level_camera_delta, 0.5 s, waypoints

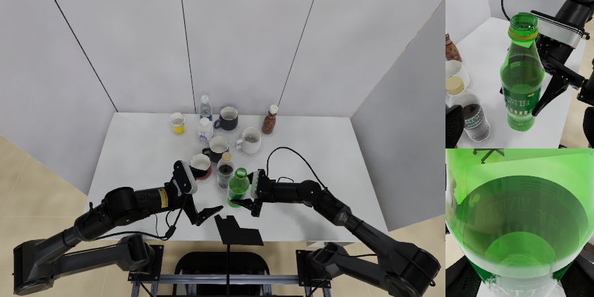R 62 693 257, -87 45 19, 22 0 98, 60. L -19 589 218, 79 50 35, 41 0 -91, 100. Camera 921, 2 86 51, 100 -3 0

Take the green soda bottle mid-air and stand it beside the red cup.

R500497499500500501459 L579548535500500500500
